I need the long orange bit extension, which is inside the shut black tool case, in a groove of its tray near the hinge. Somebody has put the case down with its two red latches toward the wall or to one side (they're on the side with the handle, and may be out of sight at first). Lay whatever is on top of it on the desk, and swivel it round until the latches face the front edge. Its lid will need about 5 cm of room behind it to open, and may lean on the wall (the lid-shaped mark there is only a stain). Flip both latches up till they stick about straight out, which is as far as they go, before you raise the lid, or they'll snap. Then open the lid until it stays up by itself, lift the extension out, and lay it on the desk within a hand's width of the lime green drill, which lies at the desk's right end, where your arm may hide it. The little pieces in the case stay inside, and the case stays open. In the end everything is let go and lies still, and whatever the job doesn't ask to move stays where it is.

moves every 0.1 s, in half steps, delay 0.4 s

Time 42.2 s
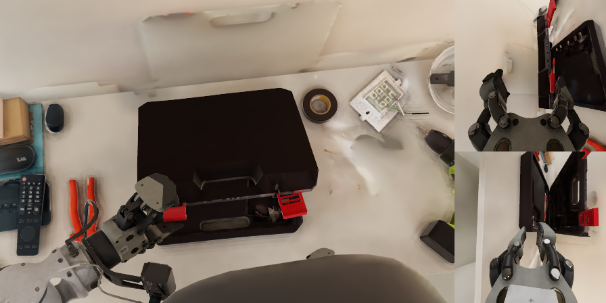C576 R535740256422533553494412547021e637663202 L482698280579522557504591460095e379638205

R485482529496502498500 L493452552508500501500
R483486534492504495500 L492452558506498503500e503502514
R483482532496506498500 L495458552506496501500e503504512
R481486534494508497500 L495464554506494501500
R478494540491510493500 L494466560504492502500
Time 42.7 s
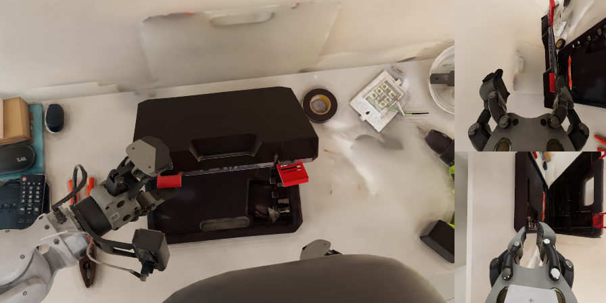C576 R533737260424536554494413550021e637664203 L481686291579519558504593464095e379636206

R481488534494506497500 L495470548506492503500
R478486536494508497500 L495472550506492503500
R478492542489510493500e471548487 L494472562504492502500
R479486534494506497500e477538488 L495476550504494502500
R480486538492508495500 L495480548506494503500
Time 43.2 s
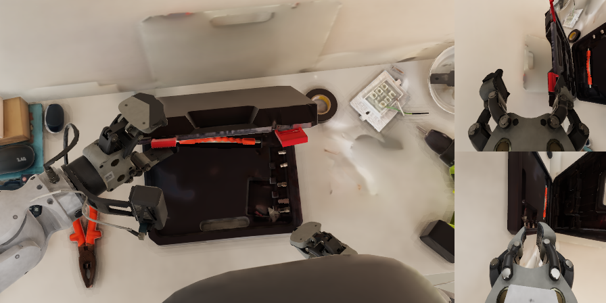C576 R529736269429544555492418556021e634669203 L479677304576519562504594467095e380636211

R478496542485512488500 L494482560506492503500
R469484553485514488500 L493482572506490503500
R465486551483514486500 L493486570504492502500
R464486555481514486500 L494490566504492502500e515516536
R462488555479514486500 L494492564506492503500e517518534
